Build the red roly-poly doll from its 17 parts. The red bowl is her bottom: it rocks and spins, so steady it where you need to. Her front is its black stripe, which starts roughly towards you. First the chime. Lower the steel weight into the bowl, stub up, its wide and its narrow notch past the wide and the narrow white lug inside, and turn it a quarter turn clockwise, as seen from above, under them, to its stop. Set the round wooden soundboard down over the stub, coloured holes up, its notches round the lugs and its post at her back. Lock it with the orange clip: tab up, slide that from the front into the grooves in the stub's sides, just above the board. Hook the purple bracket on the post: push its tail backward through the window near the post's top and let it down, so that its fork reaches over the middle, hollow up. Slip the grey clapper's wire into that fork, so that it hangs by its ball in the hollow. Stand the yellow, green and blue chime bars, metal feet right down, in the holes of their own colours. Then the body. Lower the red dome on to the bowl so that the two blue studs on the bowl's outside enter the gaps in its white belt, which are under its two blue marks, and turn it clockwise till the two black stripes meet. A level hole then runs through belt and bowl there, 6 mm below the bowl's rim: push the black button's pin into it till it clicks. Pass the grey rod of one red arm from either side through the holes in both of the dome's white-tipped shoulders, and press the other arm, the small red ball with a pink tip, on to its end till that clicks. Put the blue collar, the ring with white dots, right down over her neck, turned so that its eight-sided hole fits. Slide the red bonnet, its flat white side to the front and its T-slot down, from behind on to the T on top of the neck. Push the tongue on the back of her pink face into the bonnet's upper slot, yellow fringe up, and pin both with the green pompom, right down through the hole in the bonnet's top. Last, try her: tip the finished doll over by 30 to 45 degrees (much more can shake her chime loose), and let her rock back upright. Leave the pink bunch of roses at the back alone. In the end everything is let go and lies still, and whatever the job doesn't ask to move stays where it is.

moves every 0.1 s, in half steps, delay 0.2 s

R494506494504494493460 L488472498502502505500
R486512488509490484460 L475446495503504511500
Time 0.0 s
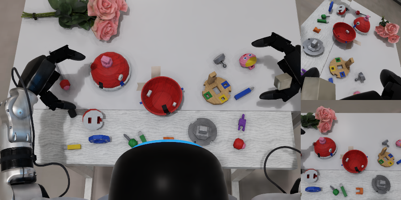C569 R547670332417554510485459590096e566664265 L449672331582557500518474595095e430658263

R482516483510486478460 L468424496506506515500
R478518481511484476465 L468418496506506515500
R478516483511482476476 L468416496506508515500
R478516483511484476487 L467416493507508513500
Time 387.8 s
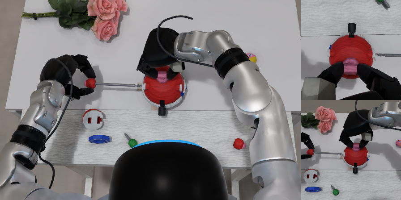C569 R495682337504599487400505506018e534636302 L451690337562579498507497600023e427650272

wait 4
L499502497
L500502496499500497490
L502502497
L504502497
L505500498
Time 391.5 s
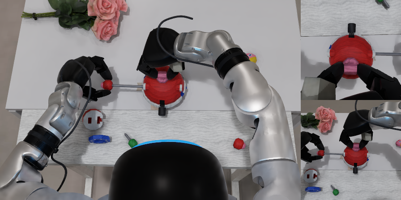C569 R495682337504599487400505506018e534636302 L462690336564577497507499600023e429652273

L508498502
L509498500
L509496500
L511498501
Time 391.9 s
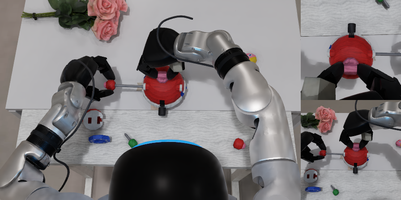C569 R495682337504599487400505506018e534636302 L464690336564577497507499600023e430653274

L511500501
L512502500
L511502501
L511500501
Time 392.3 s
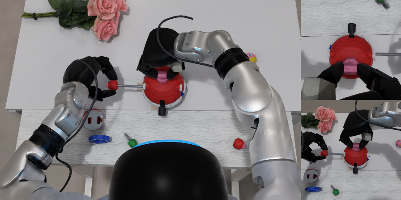C569 R495682337504599487400505506018e534636302 L465690335564577497507499600023e430653274

L510498503
L509496500
L509496500
L509498500
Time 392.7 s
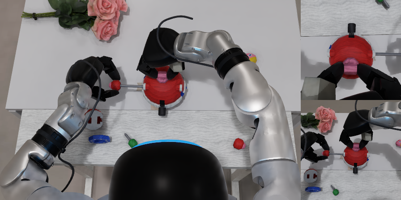C569 R495682337504599487400505506018e534636302 L467690335564577497507499600023e431654274

L512500500
L512500502
L512502502
L511500501
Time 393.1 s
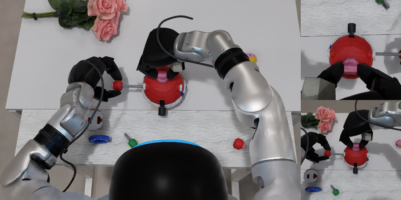C569 R495682337504599487400505506018e534636302 L468690335564577497506499600023e431654275

L508498502
L509498500
L511496501
L512498500
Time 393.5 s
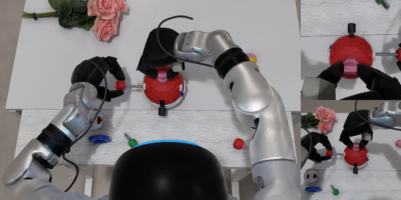C569 R495682337504599487400505506018e534636302 L470690335564577497507499600023e432654275

L512500500
L511500501
L511500501
L511500501
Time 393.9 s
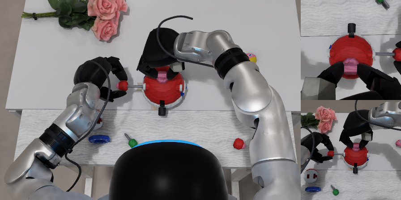C569 R495682337504599487400505506018e534636302 L471690335564577497506499600023e433655275

L511500501
L511498501
L511496501
L511498501
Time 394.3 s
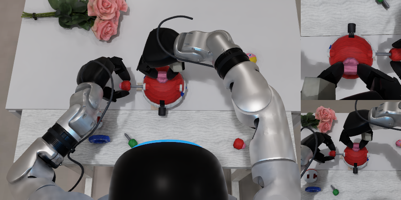C569 R495682337504599487400505506018e534636302 L473690335564577497507499600023e434655276

L512500500
L512500500
L513500501
L513500501
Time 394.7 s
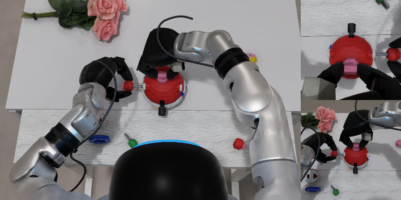C569 R495682337504599487400505506018e534636302 L475690335564577497506499600023e434656276

L515498502
L515498502
L516498500
L516498500
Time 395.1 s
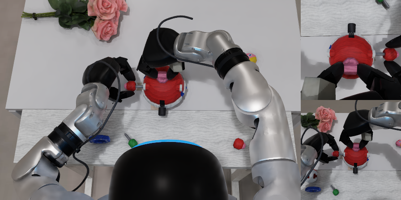C569 R495682337504599487400505506018e534636302 L476690335564577497506499600023e435656277

L516498500
L516498500
L516498500
L515498502
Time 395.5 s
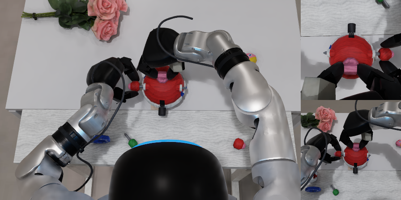C569 R495682337504599487400505506018e534636302 L479690334564577497506499600023e437657278

L515498502
L506498501
L499498502
hold
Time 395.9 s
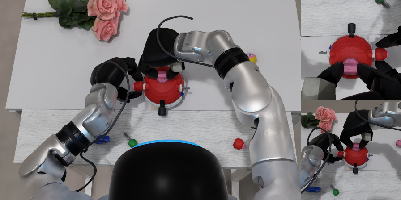C569 R495682337504599487400505506018e534636302 L481690334564577497506499600023e438657278

hold
hold
hold
R503502499501500498517
R501502498501500498517
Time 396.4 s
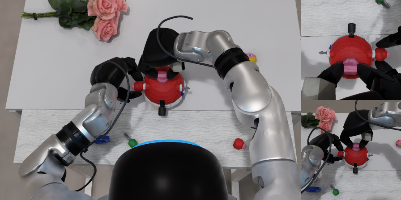C569 R495682337504599487400505506018e534636302 L481690334564577497507499600023e438657278

R500496500501500498514
R501486503500500500509
R500474504502500501507
R498466508501500503507
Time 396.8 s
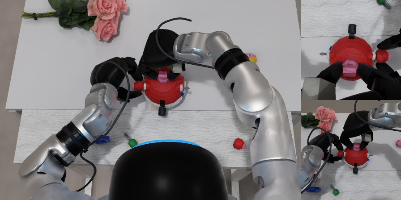C569 R496683336505599486400506506023e535636302 L481690334563577497507498600023e438657278

R497458510503500504506
R496456511503502504506
R497466510503502504505
R494478506503500504505
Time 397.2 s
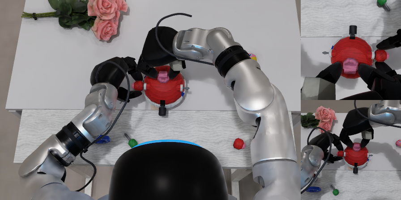C569 R496679337507599485400507505025e535635302 L481690334563577497507498600023e438657278

R496484507503500504505
R496484507504502505505
R496484507504502505505
R496484507504502505505
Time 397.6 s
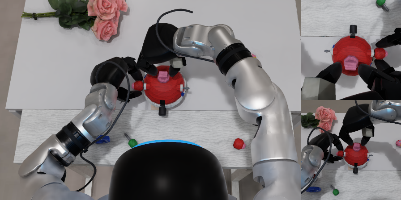C569 R496678337507599485400507505025e535634302 L481690334563577497507498600023e438657278

R495490504503500504505
R498494503501500503505
R501496503502500501505
R500498500500500500505
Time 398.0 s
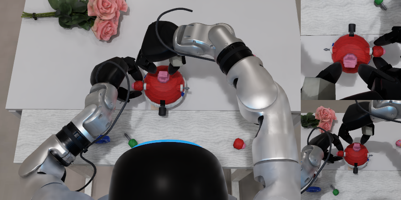C569 R495676337505599486400506506025e535633302 L481690334563577497507498600023e438657278

R500498500500500500505
R498500499500500500505
R500500500500500500505
R502500501501500498505
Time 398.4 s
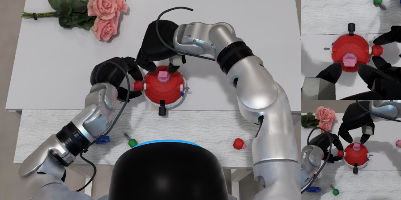C569 R495676338504599487400505506025e535633302 L481690334563577497507498600023e438657278

R502500501500500500505
R501502498500500500505
R501502498500500500505
R500502500500500500505
R500502500498500499505
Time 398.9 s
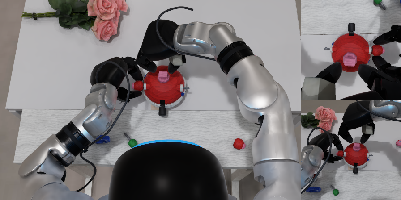C569 R495675338504599487400505506025e535633302 L481690334563577497507498600023e438657278

R502502501500500500505
R502502501500500500505
R501502498500500500505
R500502500499500497505
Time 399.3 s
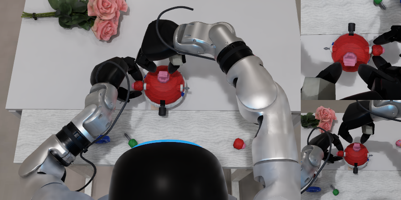C569 R495675338504599487400505506025e535633302 L481690334563577497507498600023e438657278

R501502498499500497505
R502502501500500500505
R503500502500500500505
R500500500500500500505
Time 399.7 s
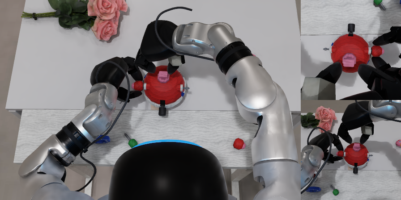C569 R495676338505599487400506506025e535633302 L481690334563577497507498600023e438657278

R500500500500500500505
R501492498499516502514
R501486498497530505514
R499478493496540511512
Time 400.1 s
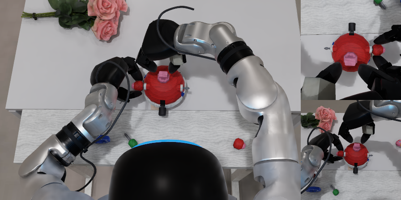C569 R496676338505599487400506507026e537633302 L481690334563577497507498600023e438657278

R491476488494540515509
R502476485495542513507
R508476482495544513506
R519482474495544513505
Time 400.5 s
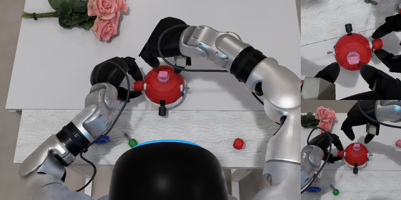C569 R498673337498599485405502530033e547631301 L481690334563577497507498600023e438657278

R524488470495544513505
R532494463497542514505
R539498460499542513505
R546506455499542513505
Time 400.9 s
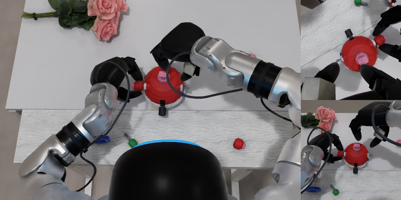C569 R503672333488598483416499555034e557630297 L481690334563577497507498600023e438657278

R548512451500542512505
R529506468501526507505
R529508468502524508505
R537514466501526510505
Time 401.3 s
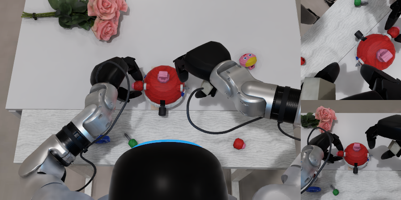C569 R512675325478596485433497575034e566632291 L481690334563577497507498600023e438657278

R539514467502526508505
R535514467502524508505
R539520462502528508505
R540522465501526507505
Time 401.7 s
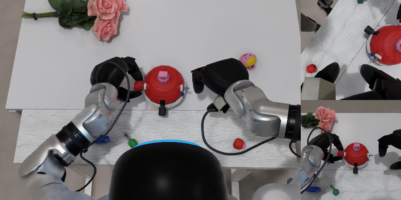C569 R519678319472595487446496584034e572634285 L481690334563577497507498600023e438657278

R537522466502526508505
R540528465504528509505
R536524468502526508505
R534526471502528508505
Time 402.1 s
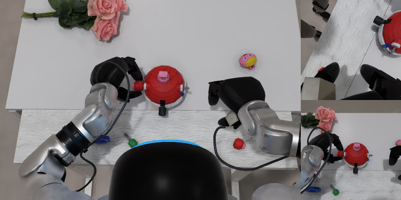C569 R527684313467594491462495593034e576637278 L481690334563577497507498600023e438657278

R535530469502530508505
R531528474501524507500
R525522480502524508500
R523524483502524508500
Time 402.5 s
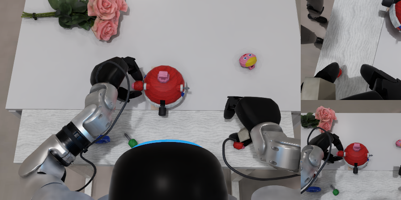C569 R534690306463593497480496598034e579639270 L481690334563577497507498600023e438657278

R522528480499524506500
R517518486501518503500
R513516489501516503500
R509516489500514504500
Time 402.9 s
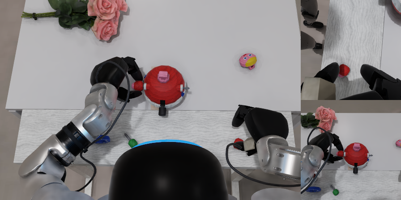C569 R538694303459591502494495600034e580640266 L481690334563577497507498600023e438657278

R508516490500514504500
R507514492500512504500
R506514490500512504500
R506516490498512503500
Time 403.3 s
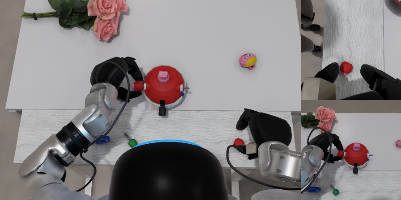C569 R540697302458591506503495600034e580642265 L481690334563577497507498600023e438657278

R504514489498510503500
R502508492
R501504494
R498502495
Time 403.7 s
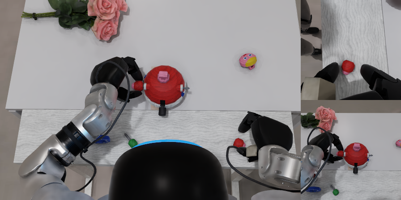C569 R541699301457590508510496599034e580643264 L481690334563577497507498600023e438657278

R498502495
R498502495
R499502493
R498500495
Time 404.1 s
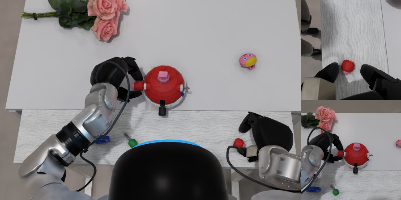C569 R541700301457590509511496599034e580643264 L481690334563577497507498600023e438657278

hold
hold
hold
hold
